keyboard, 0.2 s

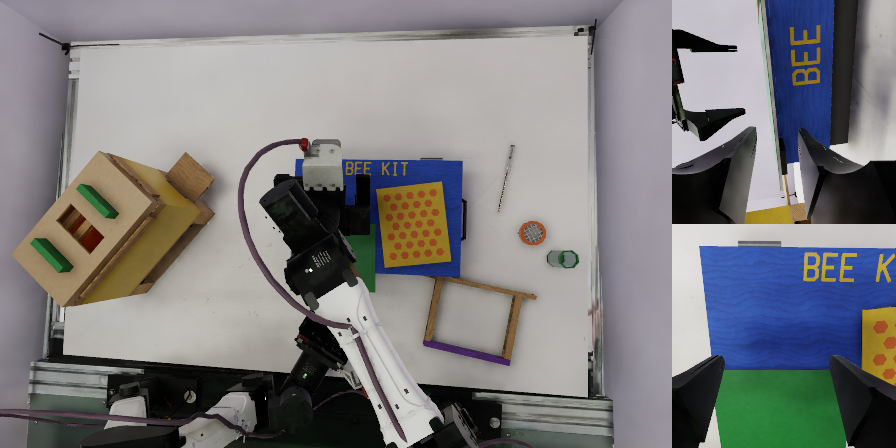R -115 750 74, -3 83 56, 100 5 -2, 90. L -127 804 -103, 49 15 86, -7 99 -13, 34. Camera 896, -13 99 5, 99 13 0

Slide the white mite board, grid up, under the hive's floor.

R> r1 x1 L> d2 f1 w2 x1
